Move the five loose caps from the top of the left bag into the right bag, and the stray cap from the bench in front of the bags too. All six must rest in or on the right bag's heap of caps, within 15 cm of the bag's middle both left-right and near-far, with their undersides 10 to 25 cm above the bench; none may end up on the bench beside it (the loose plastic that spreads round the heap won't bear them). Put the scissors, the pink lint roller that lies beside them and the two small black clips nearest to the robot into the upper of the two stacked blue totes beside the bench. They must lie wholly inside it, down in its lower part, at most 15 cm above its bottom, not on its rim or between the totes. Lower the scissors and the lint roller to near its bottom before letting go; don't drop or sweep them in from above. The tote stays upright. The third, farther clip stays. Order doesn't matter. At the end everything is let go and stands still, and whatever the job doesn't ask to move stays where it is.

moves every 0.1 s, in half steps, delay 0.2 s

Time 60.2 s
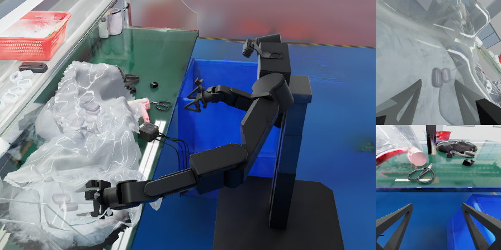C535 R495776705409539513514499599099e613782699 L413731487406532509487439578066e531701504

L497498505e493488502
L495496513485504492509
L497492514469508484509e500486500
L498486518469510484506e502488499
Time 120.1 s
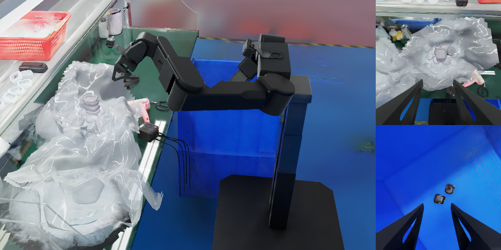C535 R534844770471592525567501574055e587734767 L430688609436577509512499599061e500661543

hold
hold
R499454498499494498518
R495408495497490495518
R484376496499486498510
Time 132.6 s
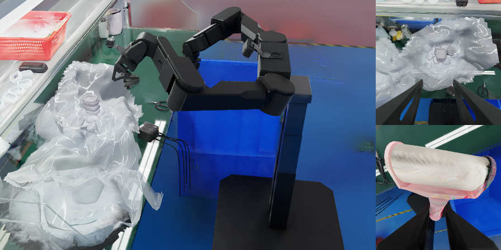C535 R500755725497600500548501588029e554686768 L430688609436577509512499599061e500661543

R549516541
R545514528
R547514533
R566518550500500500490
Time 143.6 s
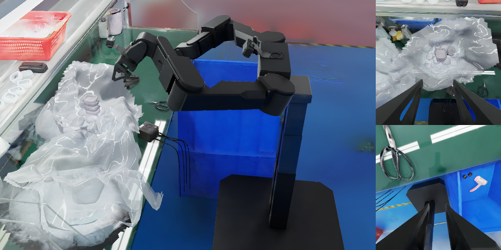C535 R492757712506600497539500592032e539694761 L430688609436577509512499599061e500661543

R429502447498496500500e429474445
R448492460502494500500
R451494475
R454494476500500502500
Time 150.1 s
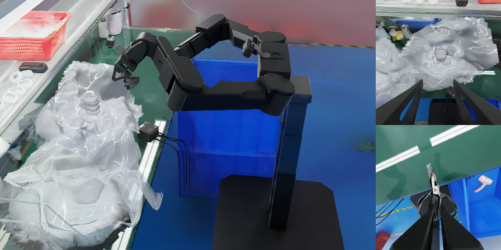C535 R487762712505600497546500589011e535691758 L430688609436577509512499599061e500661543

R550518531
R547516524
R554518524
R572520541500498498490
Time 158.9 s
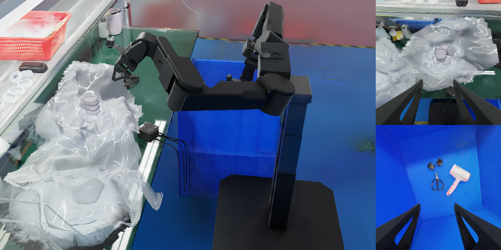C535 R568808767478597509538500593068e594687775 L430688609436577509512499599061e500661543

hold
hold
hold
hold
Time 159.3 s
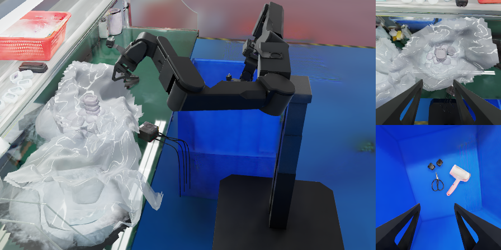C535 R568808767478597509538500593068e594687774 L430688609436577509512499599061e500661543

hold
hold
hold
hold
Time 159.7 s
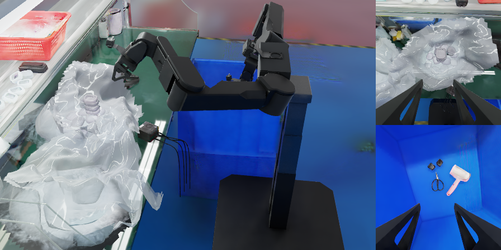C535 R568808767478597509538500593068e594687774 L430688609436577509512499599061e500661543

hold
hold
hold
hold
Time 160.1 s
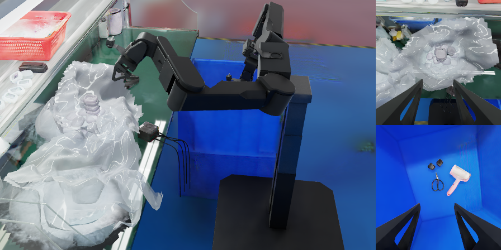C535 R568808767478597509538500593068e594687774 L430688609436577509512499599061e500661543

done
